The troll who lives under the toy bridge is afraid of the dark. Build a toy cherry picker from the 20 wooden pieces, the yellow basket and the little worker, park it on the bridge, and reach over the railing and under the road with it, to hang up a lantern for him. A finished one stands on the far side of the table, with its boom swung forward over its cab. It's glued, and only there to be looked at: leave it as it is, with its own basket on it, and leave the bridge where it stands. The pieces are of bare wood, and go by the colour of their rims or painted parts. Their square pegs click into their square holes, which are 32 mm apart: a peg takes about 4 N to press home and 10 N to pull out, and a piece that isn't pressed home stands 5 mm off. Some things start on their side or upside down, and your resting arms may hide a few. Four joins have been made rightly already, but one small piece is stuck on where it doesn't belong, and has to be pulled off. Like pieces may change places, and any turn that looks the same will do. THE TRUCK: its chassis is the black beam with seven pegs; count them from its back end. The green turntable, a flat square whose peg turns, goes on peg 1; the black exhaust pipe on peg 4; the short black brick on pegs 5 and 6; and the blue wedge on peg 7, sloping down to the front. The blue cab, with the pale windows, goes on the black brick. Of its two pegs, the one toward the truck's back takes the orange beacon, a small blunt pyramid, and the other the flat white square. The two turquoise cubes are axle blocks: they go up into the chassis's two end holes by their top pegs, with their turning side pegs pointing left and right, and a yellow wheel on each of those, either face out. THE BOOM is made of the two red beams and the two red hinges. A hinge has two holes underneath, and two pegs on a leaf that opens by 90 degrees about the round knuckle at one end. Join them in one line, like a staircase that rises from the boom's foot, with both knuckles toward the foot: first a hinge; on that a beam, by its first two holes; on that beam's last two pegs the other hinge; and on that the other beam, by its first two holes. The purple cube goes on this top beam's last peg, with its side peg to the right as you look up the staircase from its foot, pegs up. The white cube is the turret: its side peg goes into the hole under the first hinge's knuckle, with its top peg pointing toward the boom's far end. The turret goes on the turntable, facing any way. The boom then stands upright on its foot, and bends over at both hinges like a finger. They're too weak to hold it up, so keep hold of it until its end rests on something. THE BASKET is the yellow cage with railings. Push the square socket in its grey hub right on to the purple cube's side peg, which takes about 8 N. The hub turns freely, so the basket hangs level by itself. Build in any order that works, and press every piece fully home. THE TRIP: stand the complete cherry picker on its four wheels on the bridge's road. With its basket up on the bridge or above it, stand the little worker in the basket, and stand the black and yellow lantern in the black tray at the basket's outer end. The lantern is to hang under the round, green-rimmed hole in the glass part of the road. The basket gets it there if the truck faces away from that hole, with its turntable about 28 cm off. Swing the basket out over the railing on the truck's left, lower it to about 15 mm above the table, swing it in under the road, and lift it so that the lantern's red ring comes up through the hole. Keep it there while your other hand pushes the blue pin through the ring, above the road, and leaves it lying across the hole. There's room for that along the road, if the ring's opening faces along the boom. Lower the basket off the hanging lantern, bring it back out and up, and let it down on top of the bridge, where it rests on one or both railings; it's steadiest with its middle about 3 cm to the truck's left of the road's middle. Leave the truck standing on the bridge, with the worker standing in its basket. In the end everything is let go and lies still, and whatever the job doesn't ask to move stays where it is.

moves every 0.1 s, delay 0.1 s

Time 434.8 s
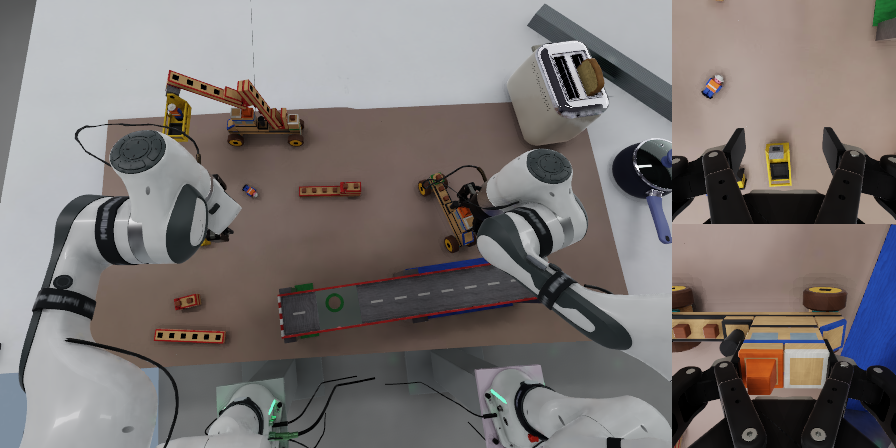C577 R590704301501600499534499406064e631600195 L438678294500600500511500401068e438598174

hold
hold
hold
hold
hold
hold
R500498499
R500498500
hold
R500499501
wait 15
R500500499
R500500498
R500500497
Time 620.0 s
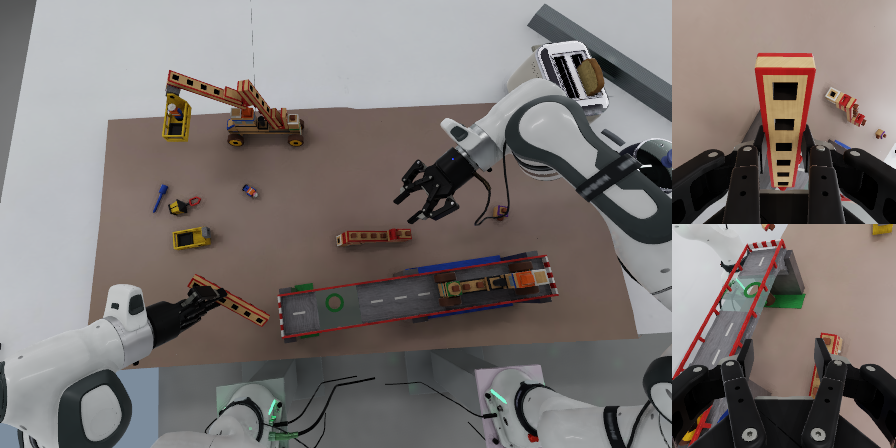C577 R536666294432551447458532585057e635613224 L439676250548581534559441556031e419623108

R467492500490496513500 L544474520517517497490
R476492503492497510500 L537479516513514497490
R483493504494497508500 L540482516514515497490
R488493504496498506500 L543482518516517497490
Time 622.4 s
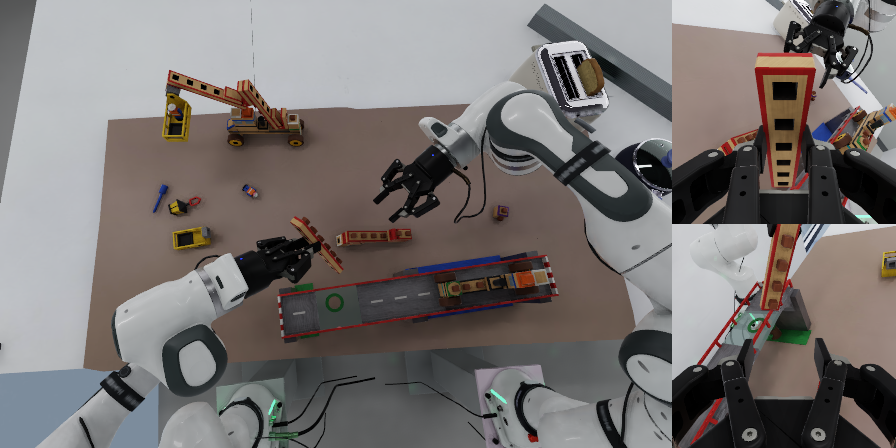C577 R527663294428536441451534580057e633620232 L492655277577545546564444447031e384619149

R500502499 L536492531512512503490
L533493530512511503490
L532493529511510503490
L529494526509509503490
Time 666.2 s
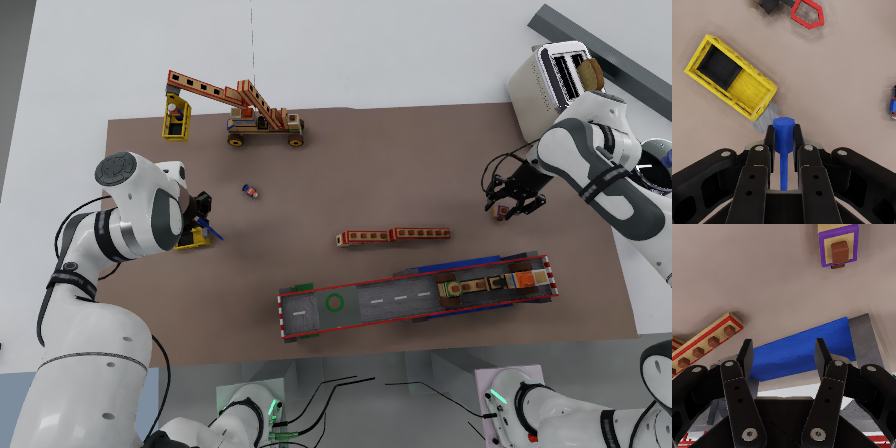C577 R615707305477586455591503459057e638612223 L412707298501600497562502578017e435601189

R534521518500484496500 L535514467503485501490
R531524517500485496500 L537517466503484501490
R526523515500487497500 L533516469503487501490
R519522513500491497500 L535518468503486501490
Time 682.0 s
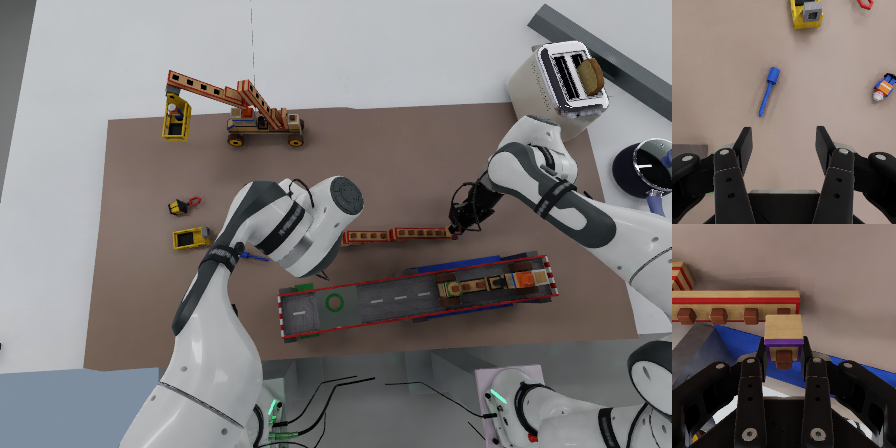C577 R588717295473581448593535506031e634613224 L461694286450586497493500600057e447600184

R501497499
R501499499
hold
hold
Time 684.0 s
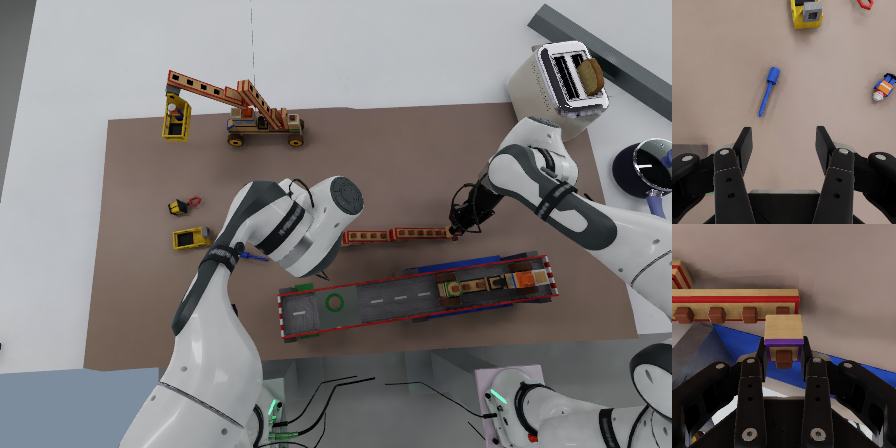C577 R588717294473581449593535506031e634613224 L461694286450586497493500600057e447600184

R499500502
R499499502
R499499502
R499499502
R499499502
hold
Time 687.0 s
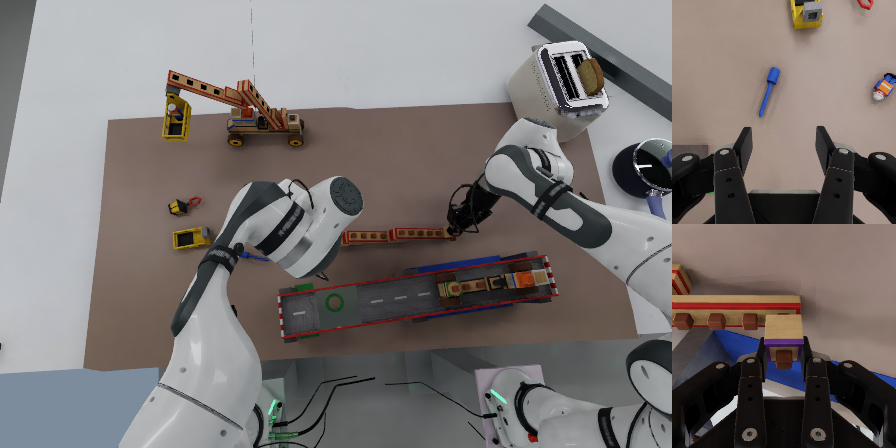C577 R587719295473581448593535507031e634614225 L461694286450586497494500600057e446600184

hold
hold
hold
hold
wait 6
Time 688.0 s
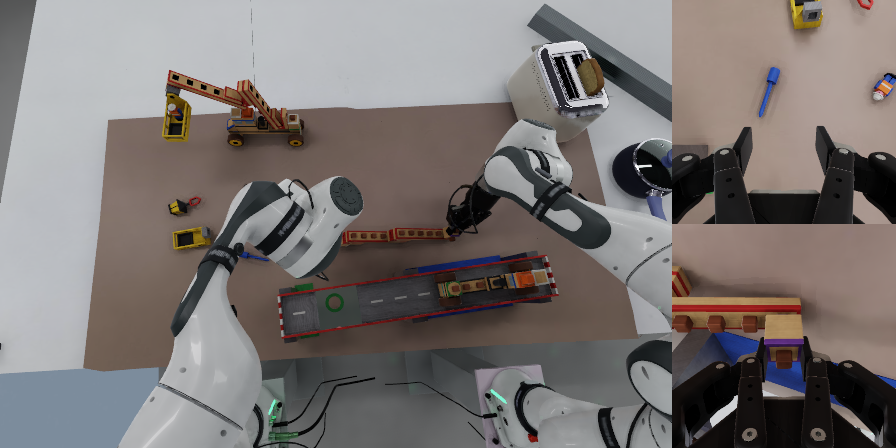C577 R587720294473581448593535506031e634614225 L461694286450586497494500600057e446600184

hold
R500500500
R499502501
R498504502
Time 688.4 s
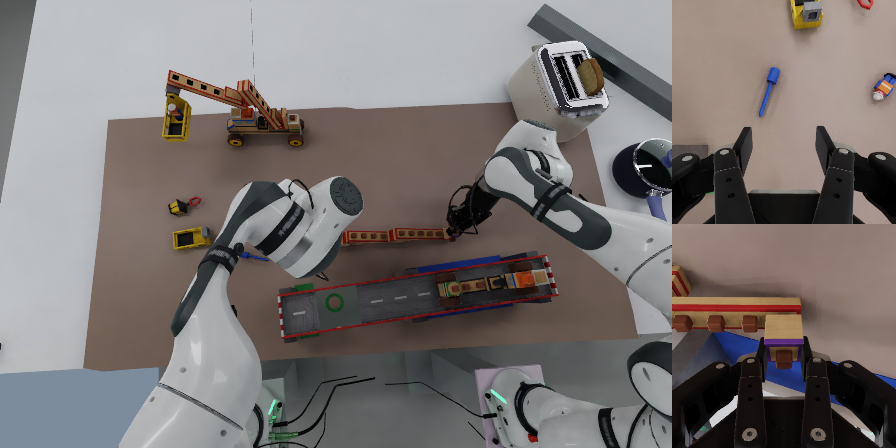C577 R587720294473581448593535506031e634613224 L461694286450586497494500600057e446600184

R498506502
R497507502
R496509502
R496511501
R495512501
R495513502
R495513502
R495513502
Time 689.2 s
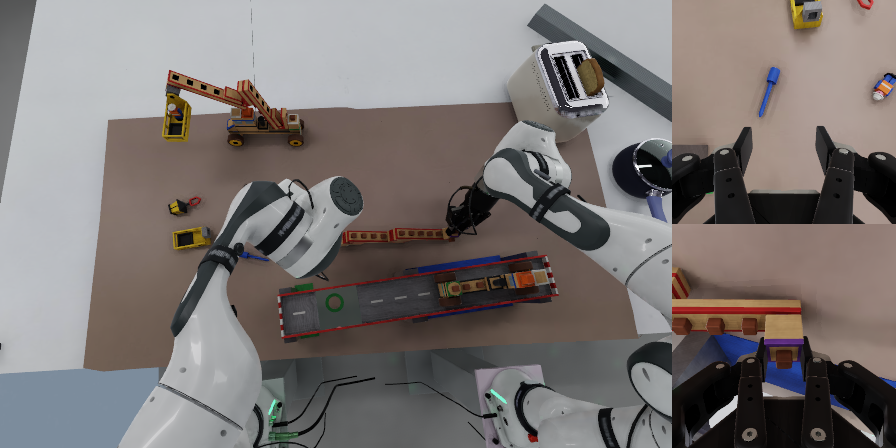C577 R587720294473581449593535506031e634613224 L461694286450586497494500600057e446600184

R495514502
R495514502
R495514502
R495513502
R495513502
R496511502
R497508502
R498505502
R499503502
R499503502
R499503502
R499503502
R499503502
R499503502
R499503502
R499503502
R499503502
R499503502
R499503502
R498505501
R497508500
R496511500
R495514500
R494516500
R493518500
R492520500
R492521500
R492521500
R492521500
R492521500
R492521500
R494516500
R496511500
R497507500
R499503500
R499503500
R499503500
R499503500
R499503500
R499503500
R499503500
R499503500
R499503500
R499503500
R499503500
R499503500500500500516
R499503500500500500516
R499503500500500500516
R499502500500500500512
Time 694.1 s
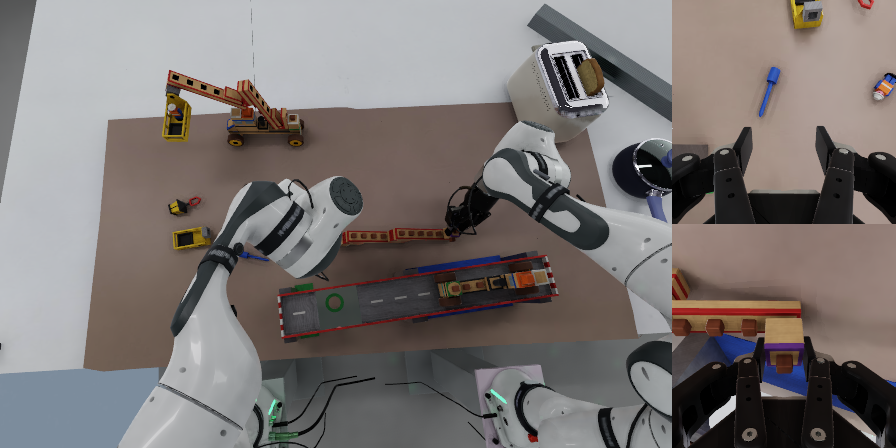C577 R587721294473581448593535506041e634614225 L461694286450586497493500600057e446600184

hold
R500496500
R500494501
R500494501
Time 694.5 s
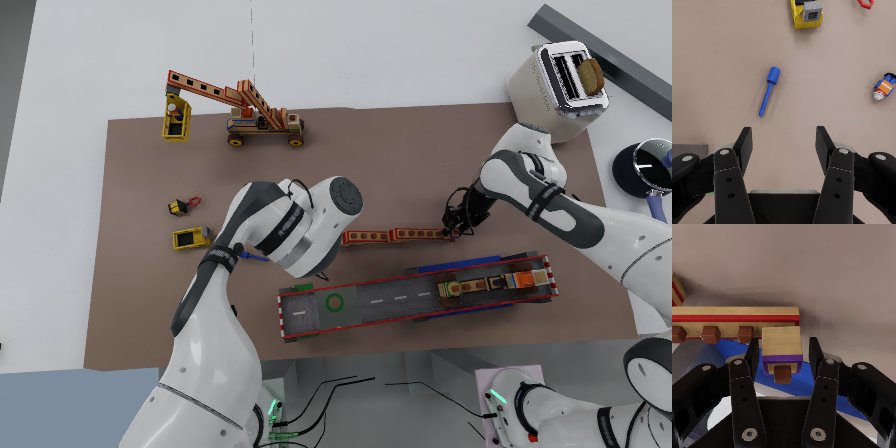C577 R587723294473581448593535506047e634614225 L461694286450586497493500600057e446600184

R501494500
R501495500
R501496498
R501497498
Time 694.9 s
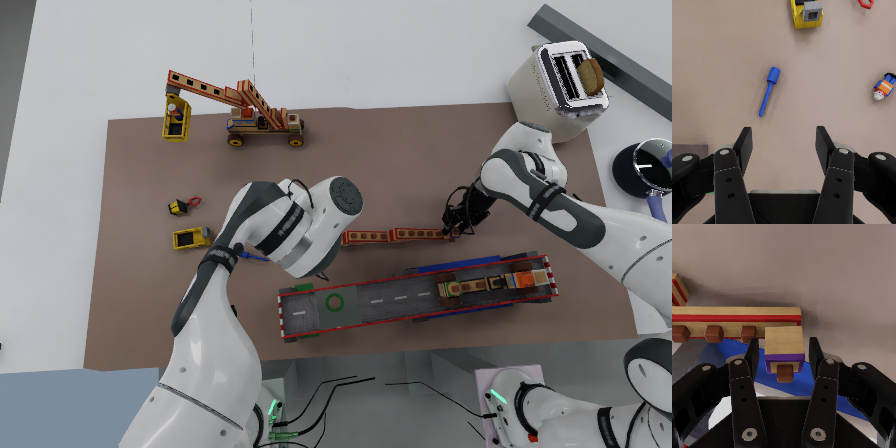C577 R586722294473581449593535506047e634614225 L461694286450586497493500600057e446600184

R501498498
R501499497
R501500497
R501500497
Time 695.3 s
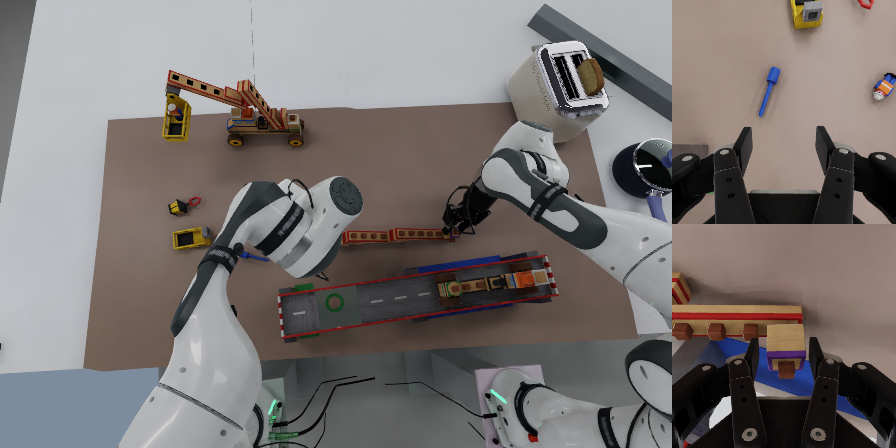C577 R586721295473582449593535507047e634614225 L461694286450586497493500600057e446600184

R502500497
R501500497
R501500497
R501500498
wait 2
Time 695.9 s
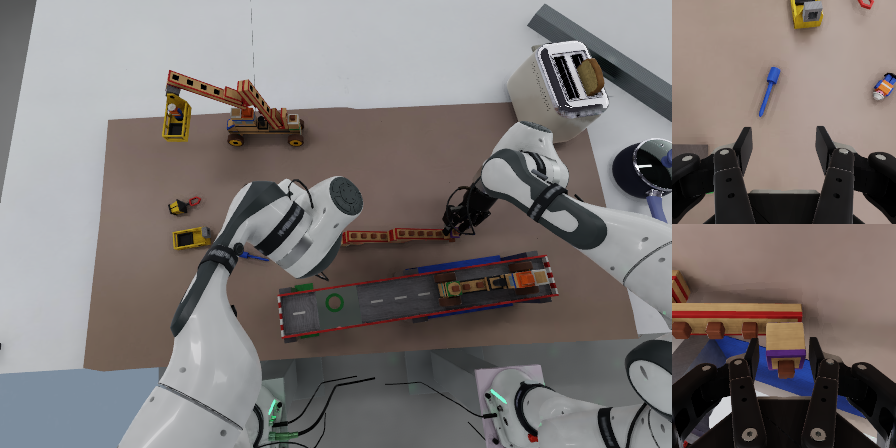C577 R586721294473581448593535506047e634614225 L461694286450586497493500600057e446600184

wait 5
R502496501
R504492501
R507480501
R510470501
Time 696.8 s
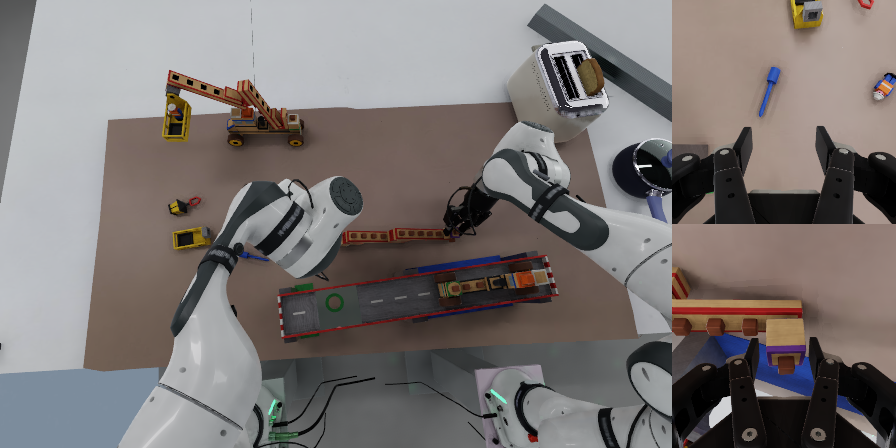C577 R587720294473581448593535506047e634613224 L461694286450586497493500600057e446600184

R514460508
R516453515
R523451529501500500513
R529453540500500500513
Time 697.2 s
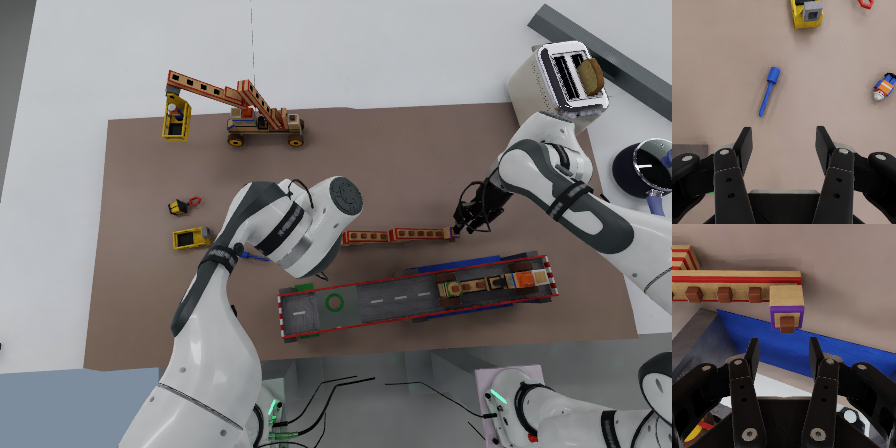C577 R591709294472581448593536506047e635611221 L461694286450586497493500600057e446600184

R536456550500500500512
R539460556
R539465559
R537470560
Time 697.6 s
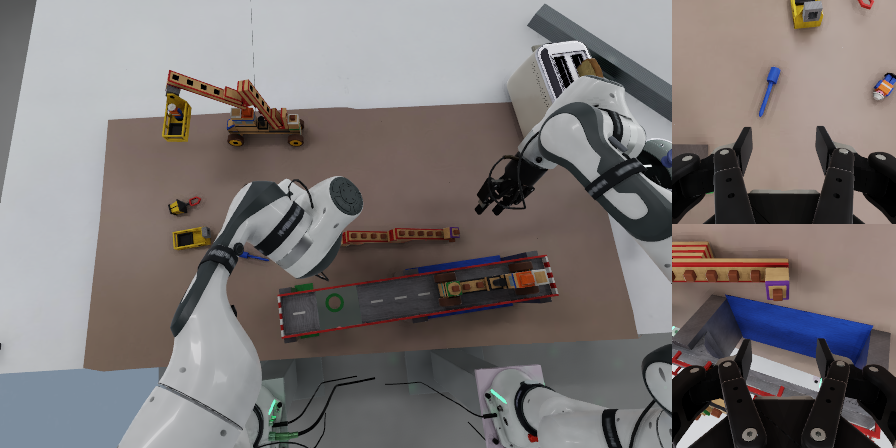C577 R601692304471582450593536505060e638613223 L461694286450586497493500600057e446600184

R529480552499497499500
R522489544499498499500
R513499532
R507505523
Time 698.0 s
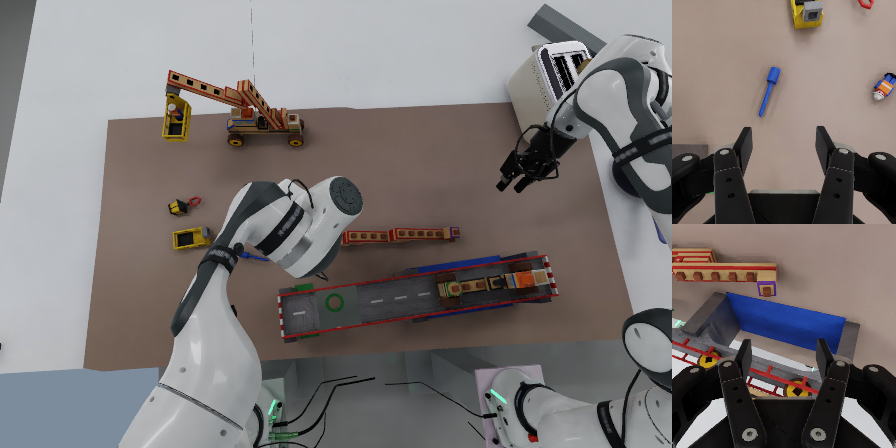C577 R610682315470581449593537505060e641621233 L461694286450586497493500600057e446600184

R503507516500498497500
R502507511500498497500
R501507509500499497500
R500507508
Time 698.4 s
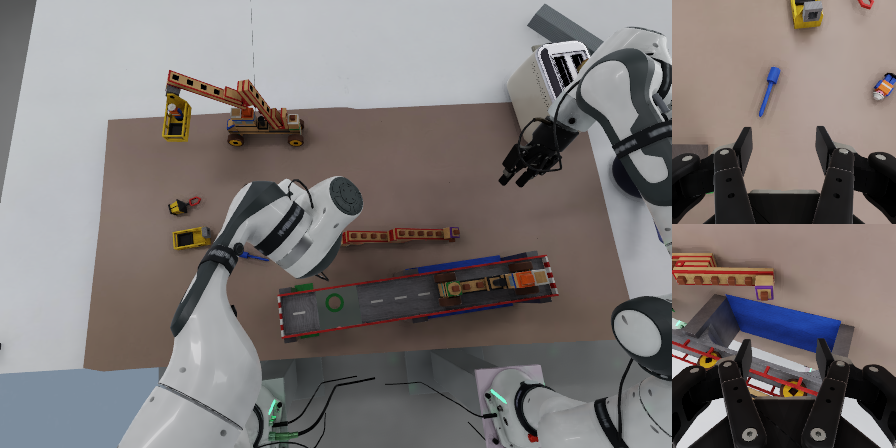C577 R611682318470581449593537506060e641625237 L461694286450586497493500600057e446600184

R499506508
R499504507
R500500506
R501497504
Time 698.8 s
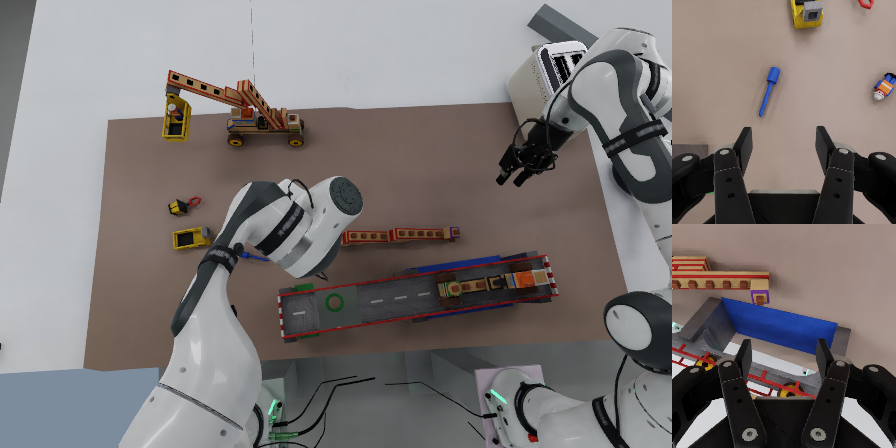C577 R611685319473581448593535506060e641627239 L461694286450586497493500600057e446600184

R501496501
R501497500
R501498498
R501500498
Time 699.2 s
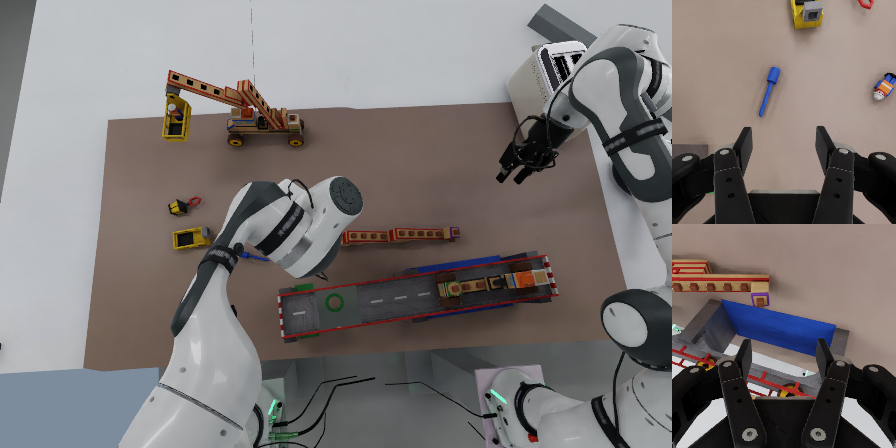C577 R611684320473581449593535506060e640629240 L461694286450586497493500600057e446600184

R501500498
R501500498
R501500498
R501500498
R501500498
R501500498
R501500498
R501500498
R501500498
R501499498
R500499498
R500499498
hold
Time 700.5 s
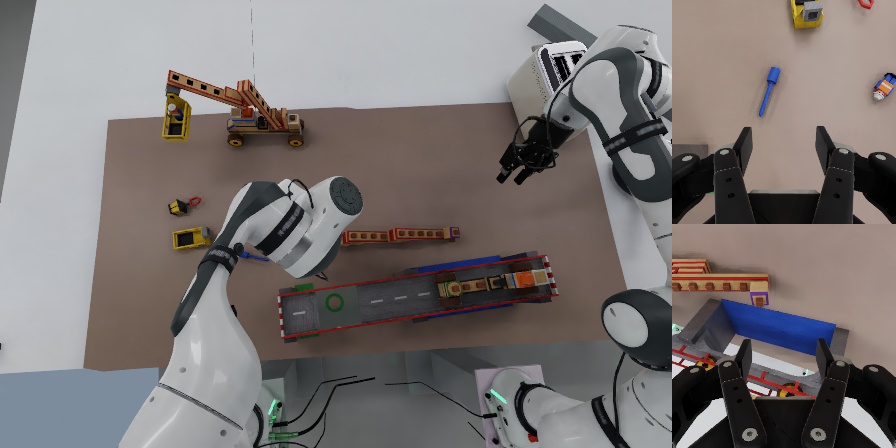C577 R611684320473581448593535506060e641628240 L461694286450586497493500600057e446600184

hold
hold
R499501502
R499501503
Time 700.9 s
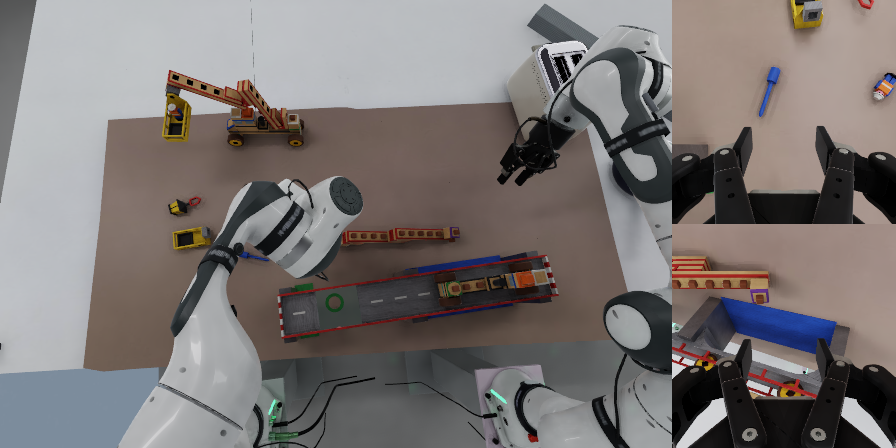C577 R611684319473581448593535506060e641627239 L461694286450586497493500600057e446600184

R499501503
R495506497
R491511492
R484519481
R478523472
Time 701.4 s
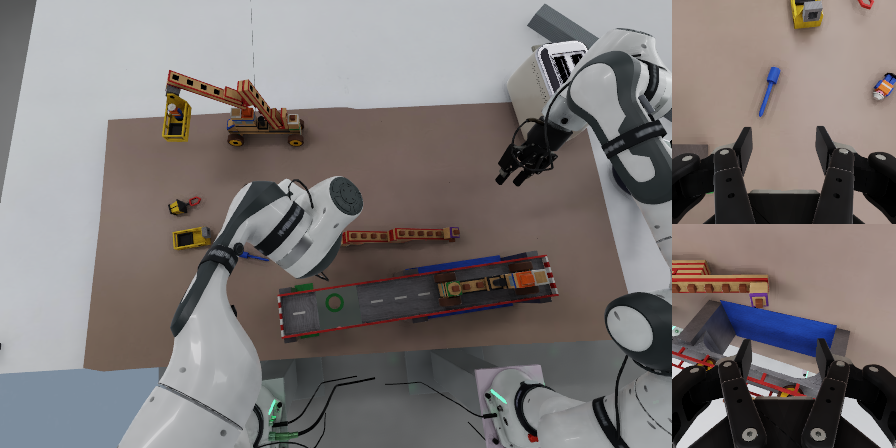C577 R610686319473582449594535505060e640626238 L461694286450586497493500600057e446600184

R475523467
R473524463
R472524462
R472525462
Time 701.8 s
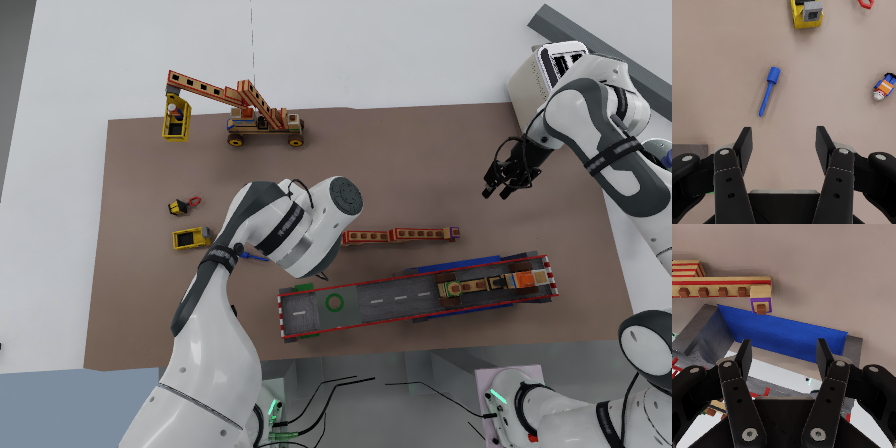C577 R604694312474582449594533506060e639619232 L461694286450586497493500600057e446600184

R477517470
R477518472500501503500
R476519473500501503500
R473522472500501503500
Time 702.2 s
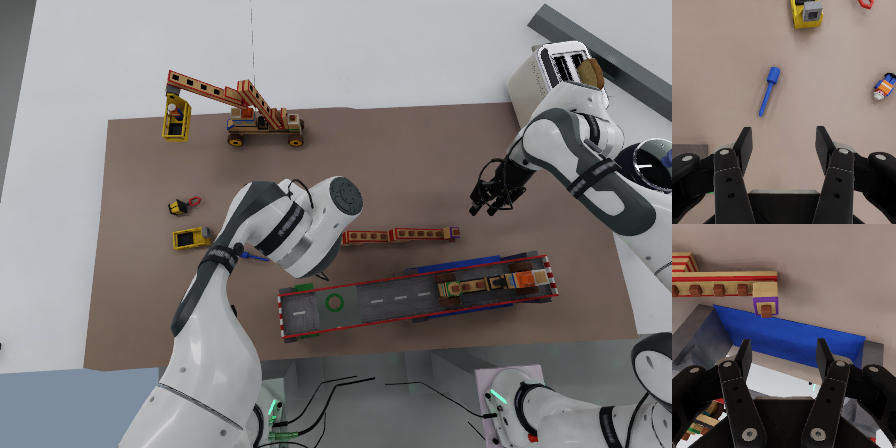C577 R599701303475582448594533506060e637614226 L461694286450586497493500600057e446600184

R473526475500501503500
R475525480501501503500
R479521486501501503500
R482517492501501503500
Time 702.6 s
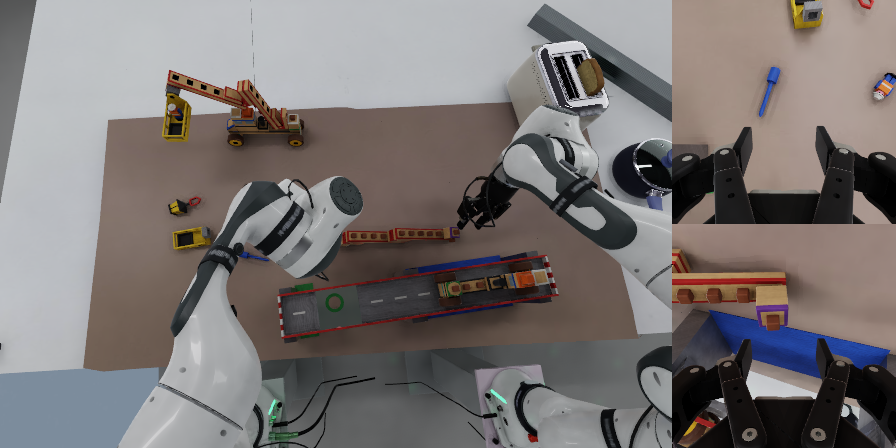C577 R593711295475582448594533506060e636612222 L461694286450586497493500600057e446600184

R484512497500501504500
R485509501500501504500
R486507503500501504500
R486504504501501504500
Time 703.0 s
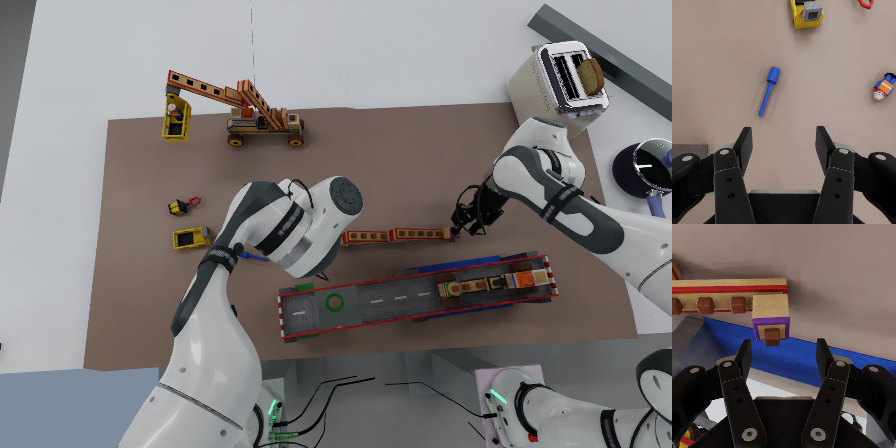C577 R592716293475582448594532506060e635611222 L461694286450586497493500600057e446600184

R486504505500501504500
R485505505500501504500
R485506505500501504500
R485506506500500504500
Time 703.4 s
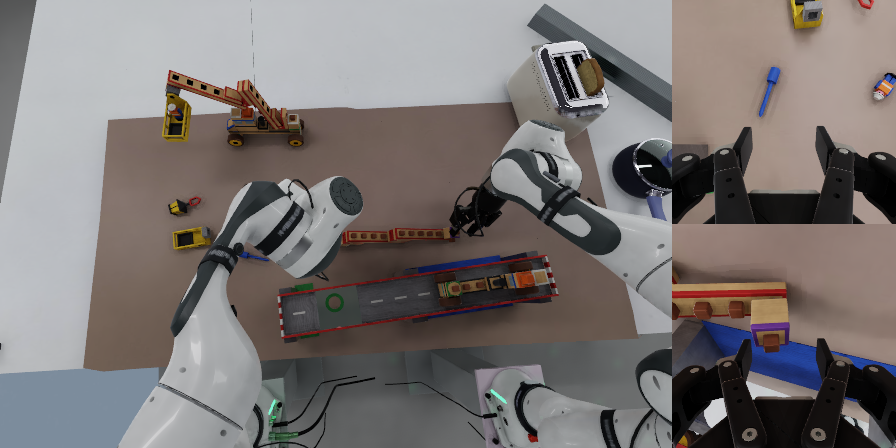C577 R591718292475582449594532506060e635611222 L461694286450586497493500600057e446600184

R485505506500500504500
R485505507500500504500
R486504507500501504500
R487503507500501504500
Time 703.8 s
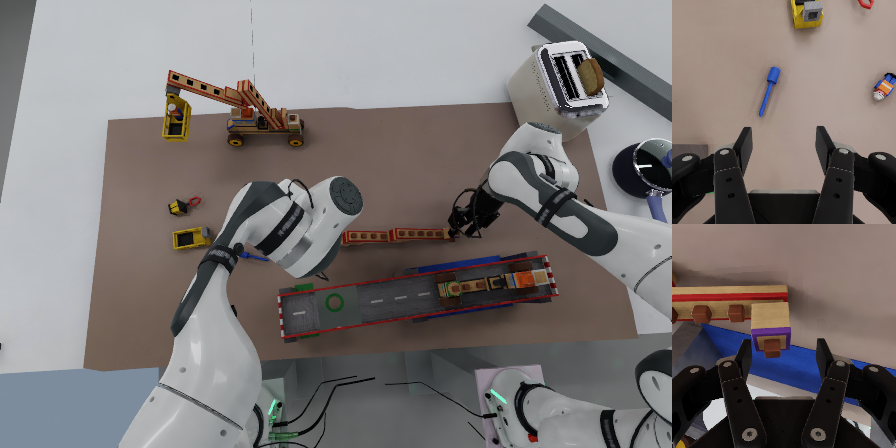C577 R590719292475582449594532506060e635611222 L461694286450586497493500600057e446600184

R487502507499501504500
R487501507499500504500
R487500508499500504500
R487500508499500504500
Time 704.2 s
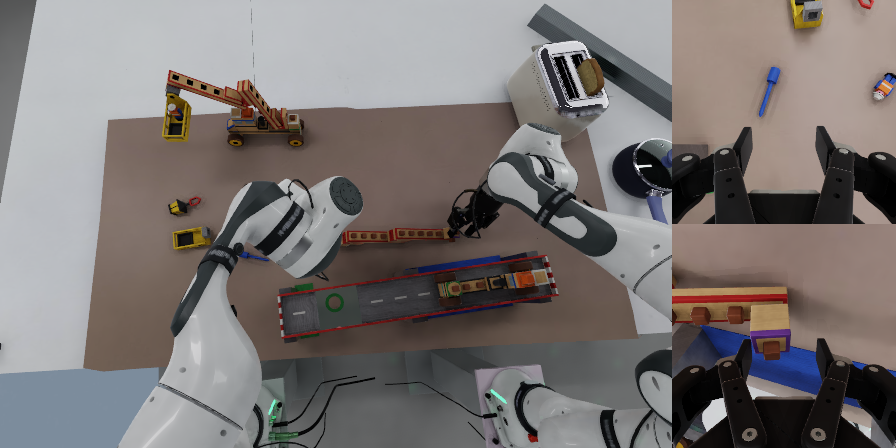C577 R590720292475582449594533506060e635612222 L461694286450586497493500600057e446600184

R489501508499500503500
R492501508
R495500507
R498499504
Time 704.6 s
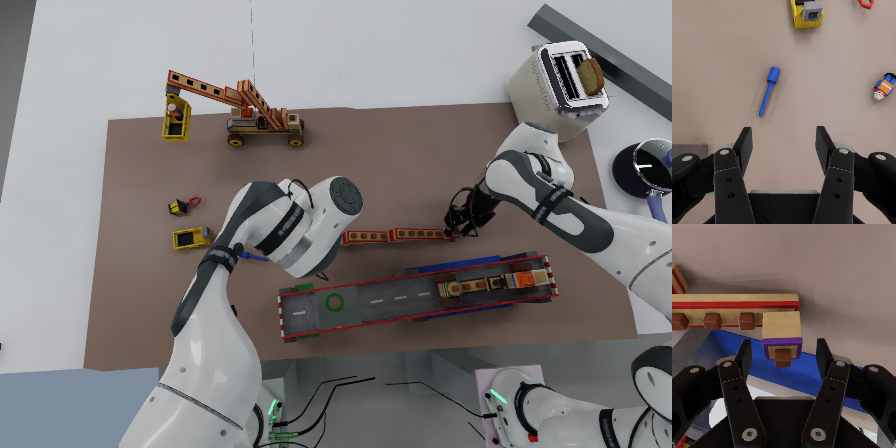C577 R587720293473581449594535505060e634613223 L461694286450586497493500600057e446600184

R500498501
R501497498
R502497497
R502498497
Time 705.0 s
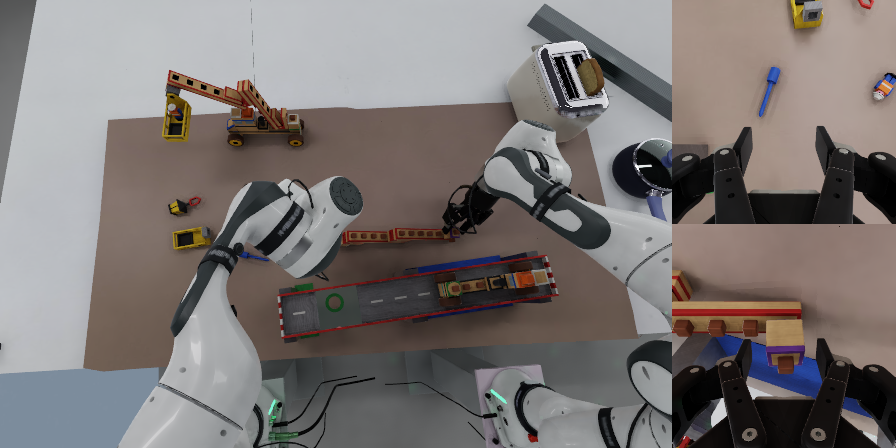C577 R587720294472581449593536505060e634614225 L461694286450586497493500600057e446600184

R502498498
R502499498
R502499499
R502499499
R502499499
R502499499
R502499499
R502499499
R501499499
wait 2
R501498498501500500460
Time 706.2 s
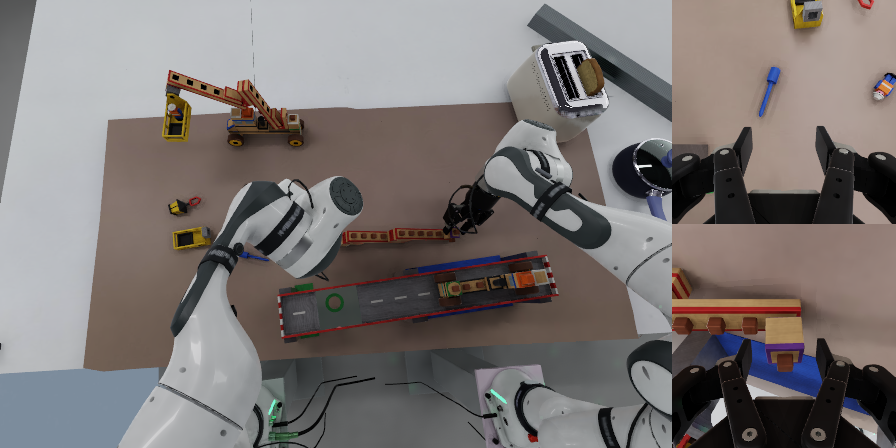C577 R587720294472581448593536505060e634614225 L461694286450586497493500600057e446600184

R501498498501500500460
R501499498501500500460
R501500497500500500460
R501502497500500500468
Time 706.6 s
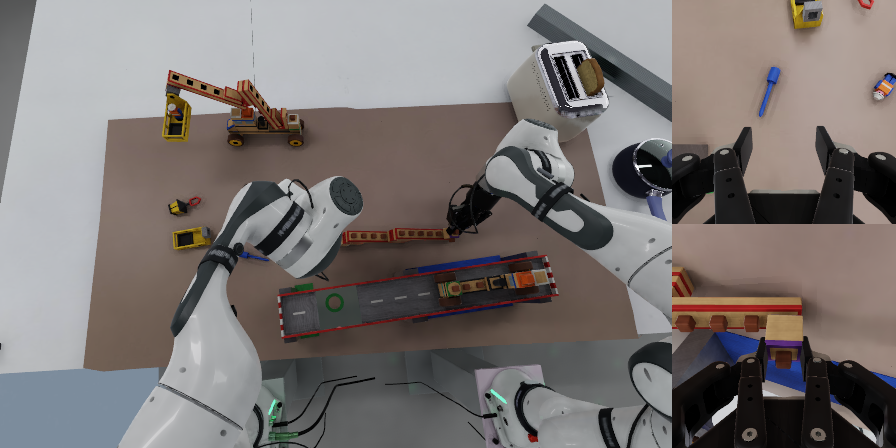C577 R587719294472581449593535506031e634613224 L461694286450586497493500600057e446600184

R501502498500500500468
R501502499500500500469
R500502500
hold
